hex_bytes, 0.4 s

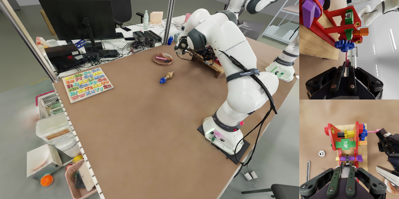R 644 450 1082, 6 100 -4, -86 3 -51, 25. L 576 504 900, 86 18 -48, 12 -98 -16, 15. Camera 669, 5 76 65, 100 -7 0

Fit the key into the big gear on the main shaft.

800800800800800800B8481C7F980B800800800FFC
